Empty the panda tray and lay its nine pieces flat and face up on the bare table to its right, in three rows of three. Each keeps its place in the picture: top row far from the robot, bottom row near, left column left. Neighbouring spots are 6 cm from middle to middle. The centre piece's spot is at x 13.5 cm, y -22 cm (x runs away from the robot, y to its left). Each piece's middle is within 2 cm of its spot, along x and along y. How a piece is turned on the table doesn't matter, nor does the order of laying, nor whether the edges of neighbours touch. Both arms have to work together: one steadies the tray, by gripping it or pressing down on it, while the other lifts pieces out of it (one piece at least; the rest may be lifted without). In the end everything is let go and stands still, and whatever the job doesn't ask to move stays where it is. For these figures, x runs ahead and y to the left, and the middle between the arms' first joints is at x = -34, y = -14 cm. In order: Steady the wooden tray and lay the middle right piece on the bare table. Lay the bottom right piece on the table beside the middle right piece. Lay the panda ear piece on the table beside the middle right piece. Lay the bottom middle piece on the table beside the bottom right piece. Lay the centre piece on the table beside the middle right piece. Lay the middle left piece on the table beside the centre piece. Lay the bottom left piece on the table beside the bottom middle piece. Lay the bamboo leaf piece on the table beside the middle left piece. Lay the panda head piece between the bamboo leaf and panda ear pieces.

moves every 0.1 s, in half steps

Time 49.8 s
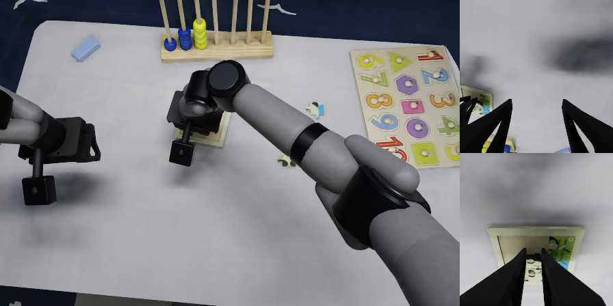C571 R487694334504600505403503526018e545611274 L435669308518598499402518502060e410590240

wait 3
R496504501
R491506501
R492508499
R494508498
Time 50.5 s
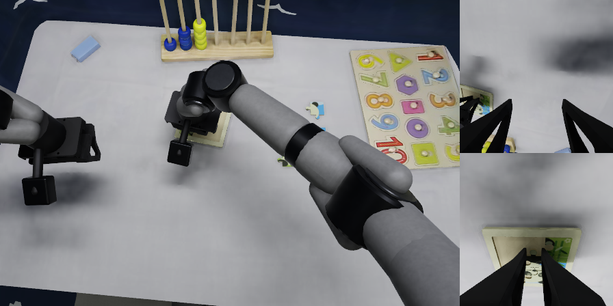C571 R486695334504600505403503526018e543611274 L435669308518598499402518502060e410590240

R500508500
R500510500
R498506499
R499504497
